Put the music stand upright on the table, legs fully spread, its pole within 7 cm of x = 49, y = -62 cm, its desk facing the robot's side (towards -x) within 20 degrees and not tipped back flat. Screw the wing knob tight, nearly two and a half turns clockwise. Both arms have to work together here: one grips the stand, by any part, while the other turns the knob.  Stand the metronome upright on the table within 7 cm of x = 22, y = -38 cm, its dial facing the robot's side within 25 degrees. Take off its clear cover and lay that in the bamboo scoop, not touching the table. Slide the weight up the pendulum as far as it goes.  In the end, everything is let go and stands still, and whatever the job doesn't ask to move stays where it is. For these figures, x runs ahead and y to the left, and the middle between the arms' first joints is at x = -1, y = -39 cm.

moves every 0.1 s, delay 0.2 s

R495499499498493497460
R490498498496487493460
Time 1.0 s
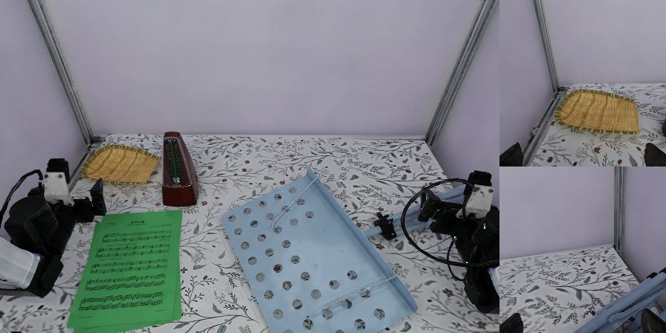C540 R613631381512504599599509488094 L405628393492503600599509508094

R485496498495481490460
R482493497495478487484
R478496498493475486490
R476498499492474486500
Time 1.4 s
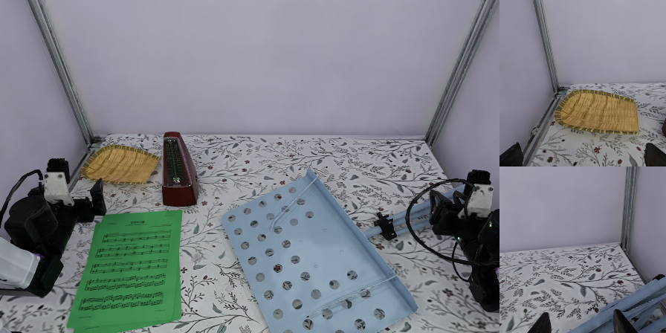C540 R612630381503507600600505497045 L405628393492503600599509508094

R475499499492473486500
R475501497491473486500
R476502496491473486500
R477501494491474487500
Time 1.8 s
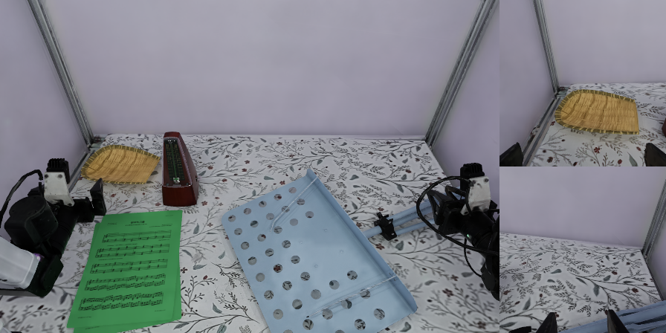C540 R607628381483513598598494518040 L405628393492503600599509508094

R478501493492474487500
R478502492492475488500
R479502492492476488500
R480501491493477489500
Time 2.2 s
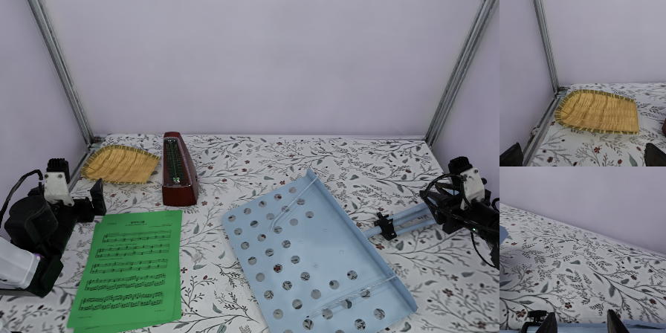C540 R602628381464523590590485540040 L405628393492503600599509508094

R482500491493477489500
R483500490493478490500
R483501490492478490500
R483504489492479491500
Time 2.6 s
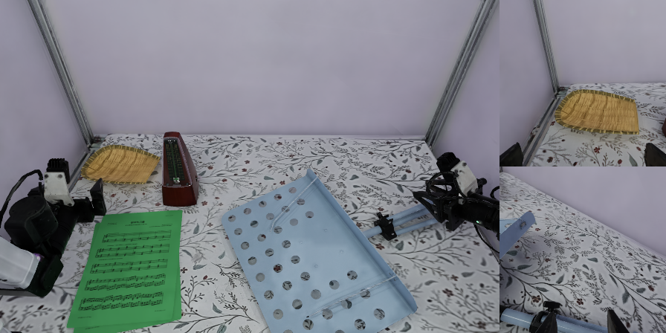C540 R597626380450533580579478558040 L405628393492503600599509508094

R483506488491479491500
R482506487491478492500
R482504487491478492500
R479502486492477492500
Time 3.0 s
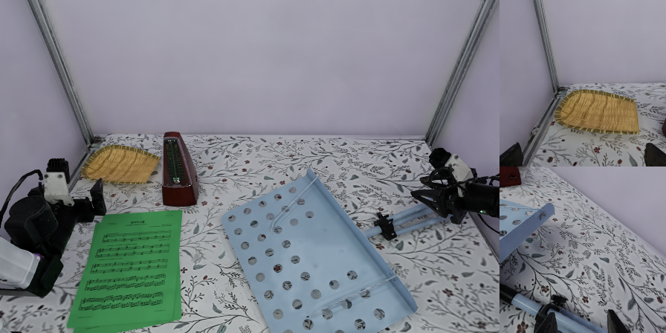C540 R595625380443542571567474569040 L405628393492503600599509508094

R477502484491476492500
R476502483491476492500
R477504483490475492500
R477508481490475492500
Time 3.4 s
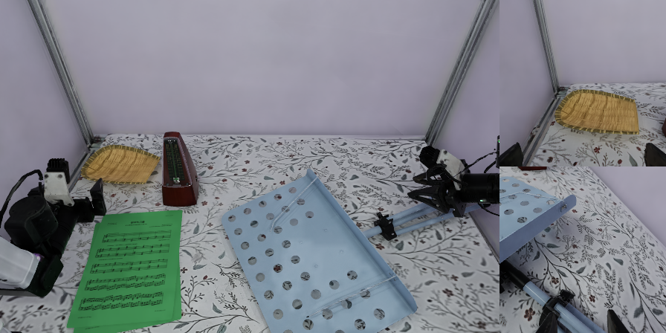C540 R592625380436553556549473583040 L405628393492503600599509508094

R477513481489474491500
R477518480489474490500
R478523480489475488500
R479526480489475488500
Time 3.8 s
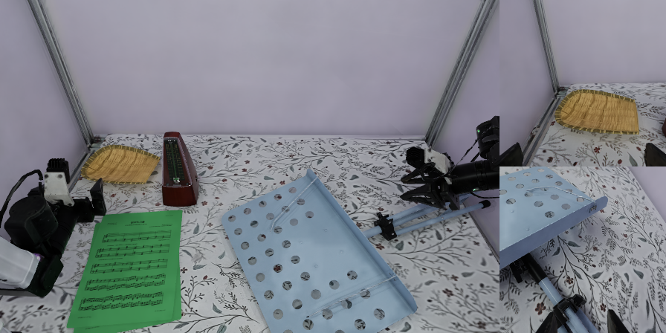C540 R586627379431562537527475593040 L405628393492503600599509508094

R480528480489475488500
R481528481489475488500
R487520483492482491500
R489517483492484491500
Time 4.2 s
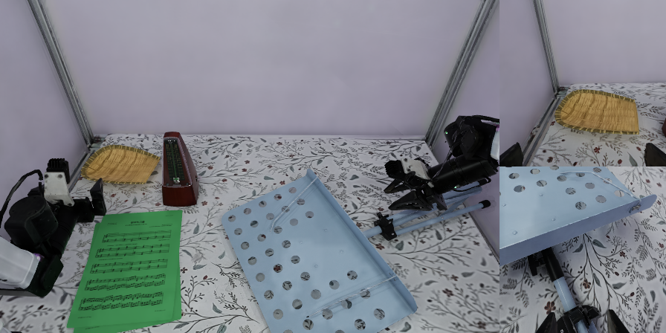C540 R580633378432571519505479598040 L405628393492503600599509508094

R491514484493485492500
R490514487493485492500
R491512487493488495500
R493510485492490495500
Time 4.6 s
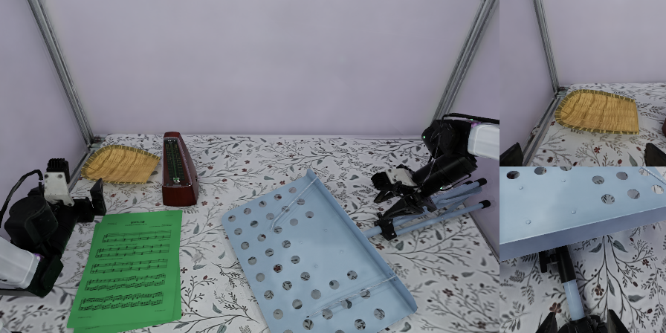C540 R577639376438578504487484598040 L405628393492503600599509508094

R495506486493491496500
R494506488493491496500
R493507487493491496500
R493508486492491496500
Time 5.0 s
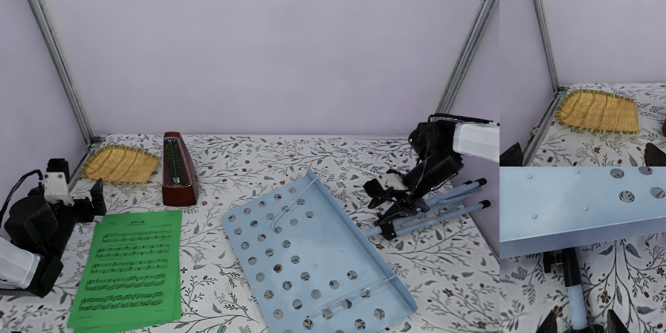C540 R574643376442582496476488596040 L405628393492503600599509508094

R493507486493491496500
R495505487493493497500
R496503487494495498500
R498500488494496499500
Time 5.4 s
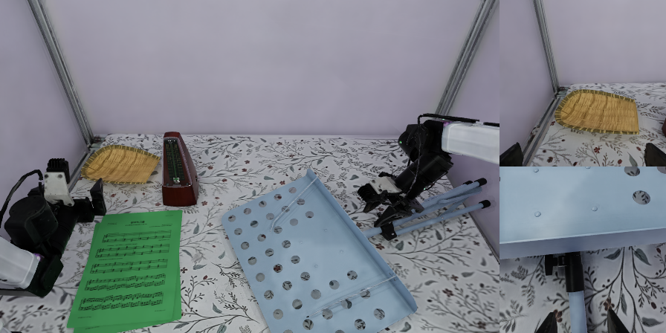C540 R573646375446583490469491595040 L405628393492503600599509508094

R498498489494497499500
R498498489494497500500
R498499488494498500500
R498499488494498500500
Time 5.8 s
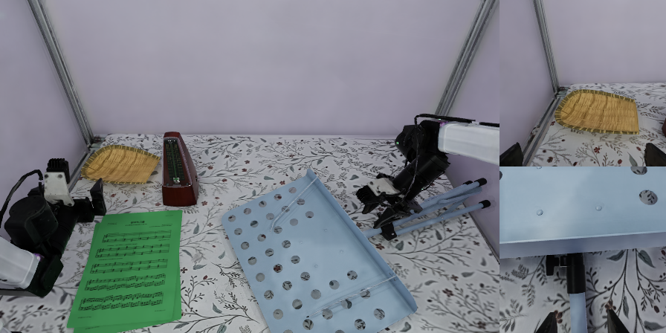C540 R572647375447584489467492594040 L405628393492503600599509508094

R498499488494498500500
R498499488494498500500
R498499488494498500500
R498499488494498500500
R498499488494498500500
R498499489495498500500
R498499492496498500500
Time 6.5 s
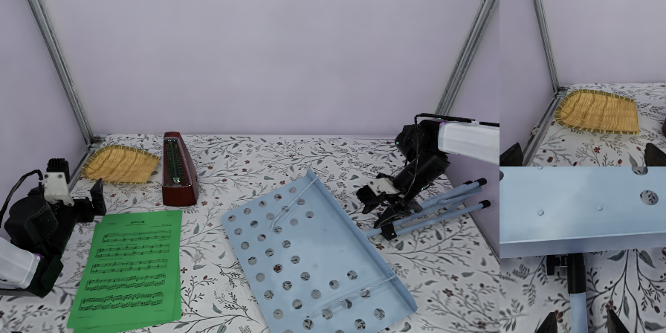C540 R572647375447584488467493594040 L405628393492503600599509508094

R498499495
R499499497
R499499498
R499499498
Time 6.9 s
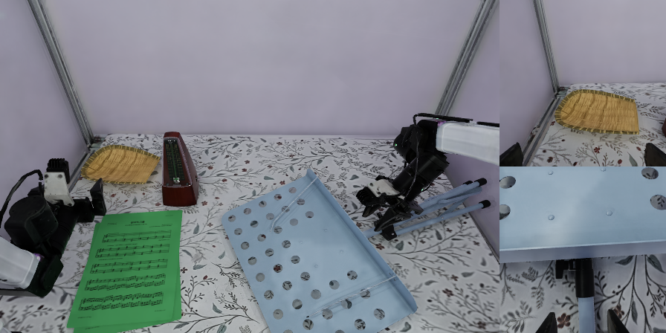C540 R572647373448584484465496594040 L405628393492503600599509508094

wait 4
R501510502
R502520506
R502528509
R502532511
R502524509
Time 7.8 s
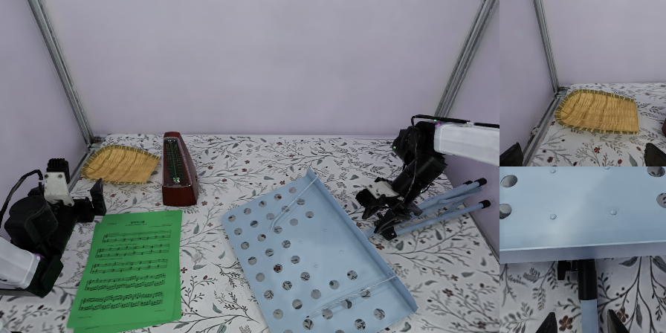C540 R572649372448583482464498593040 L405628393492503600599509508094

R501522506
R500520504
R500519503
R499519502
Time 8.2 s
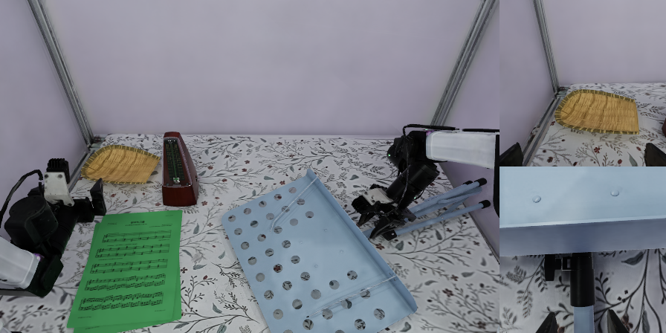C540 R572655374448583481464498593040 L405628393492503600599509508094

R498517502
R497515501
R496513500
R495513499
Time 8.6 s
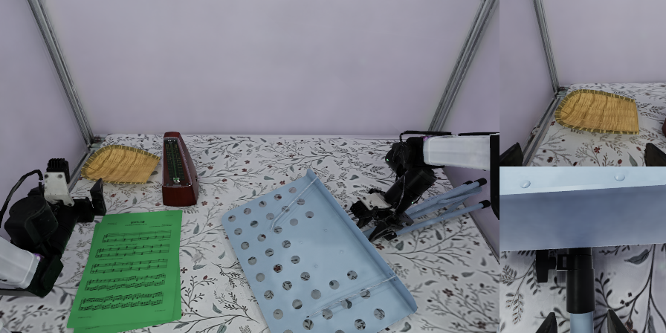C540 R572659375448583482464497593040 L405628393492503600599509508094

R494513499
R494513498
R496511499
R499509499499503500500
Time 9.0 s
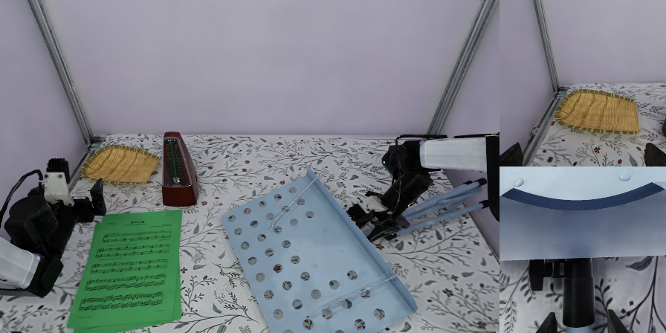C540 R570661374448584483463496593040 L405628393492503600599509508094

R500508500499503500500
R501508500499503500500
R501508500499503500500
R501508500499503500500
R501508500499503500500
R501508500499503500500
R501508499
R502507499
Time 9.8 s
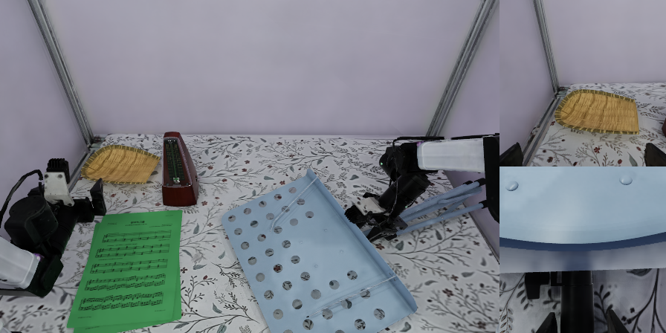C540 R569662374448583483463496593040 L405628393492503600599509508094

R503507500
R504506500
R504505499
R504505500
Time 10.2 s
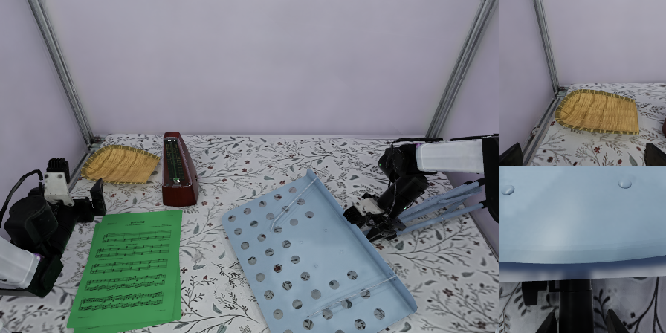C540 R568662374447583483463495593040 L405628393492503600599509508094

R504505499500502499460
R504505499499502499460
R504506500499502498476
R503506502501501498478
R503506502501501499478
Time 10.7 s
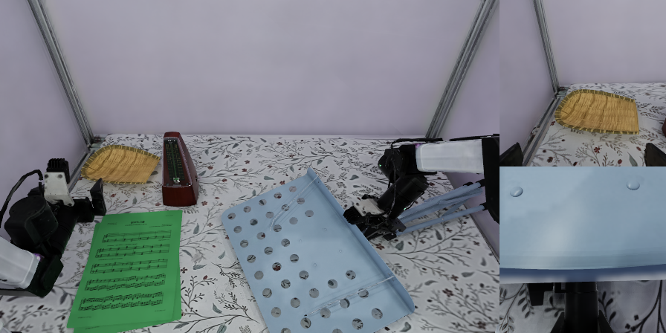C540 R568662373447583482464497593023 L405628393492503600599509508094

R504506502501501499478
R504506503
R504506502
R503495502
R504484502
R503473502
R503463502
R503453503
R500443503
R498448502503501503490
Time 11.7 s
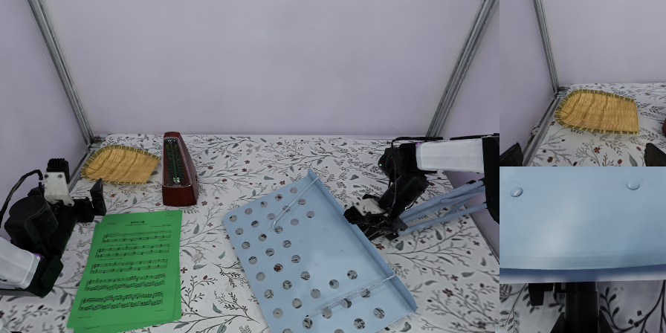C540 R569661373449584481464499593023 L405628393492503600599509508094

R497455500503501504490
R497461498503501504490
R497462499504501504490
R497463501505501504490
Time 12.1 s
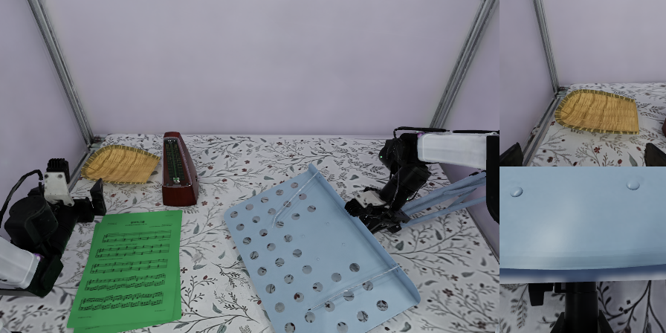C540 R570657374451585479463502593023 L405628393492503600599509508094

R497463502505501504490
R497463502505501504490
R497463502505501504490
R497463502505501504490
R497463502505501504490
R497465502505501504490
R497470501505501504490
